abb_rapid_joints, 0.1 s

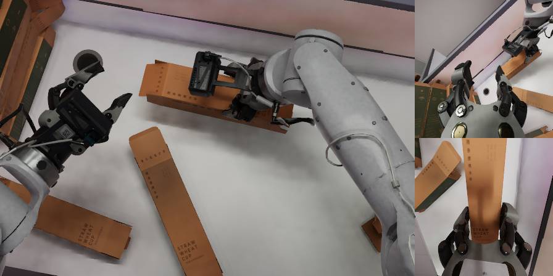R joints -6 -76 -3 -51 -20 -48 45, 517 -2 138, -2 47 -88, 100 -2 -3, 67. L joints 93 -70 -91 -135 85 -26 -34, 446 172 345, 88 -43 -21, -47 -75 -46, 51. Camera 205 -19 1293, 19 4 -98, 19 -98 0
T_ROB_R: MoveAbsJ [-5.9,-75.8,-3.0,-51.2,-20.1,-47.7,45.4], vmax, fine, tool0;
T_ROB_R: g_MoveTo 66.9;
T_ROB_L: MoveAbsJ [93.3,-70.2,-90.6,-134.5,84.7,-26.4,-33.6], vmax, fine, tool0;
T_ROB_L: g_MoveTo 50.7;

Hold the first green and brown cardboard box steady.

T_ROB_R: MoveAbsJ [-7.5,-63.5,0.8,-68.0,-11.9,-33.7,47.0], vmax, fine, tool0;
T_ROB_R: g_MoveTo 63.0;
T_ROB_L: g_MoveTo 50.3;
